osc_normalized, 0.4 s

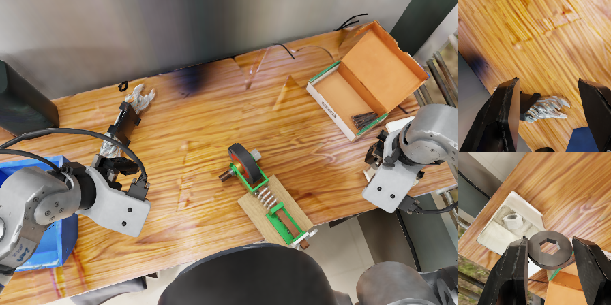R 187 -272 104, 5 -1 -100, 73 69 3, 35. L 259 125 139, 21 -43 -88, -66 60 -45, 47. Camera 87 15 698, 30 -8 -95, -27 -96 0

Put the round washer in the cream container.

[-0.036, -0.148, -0.001, 0.007, 0.038, 0.061, 1.00, 0.012, -0.122, -0.015, 0.074, 0.028, -0.075, -0.19]
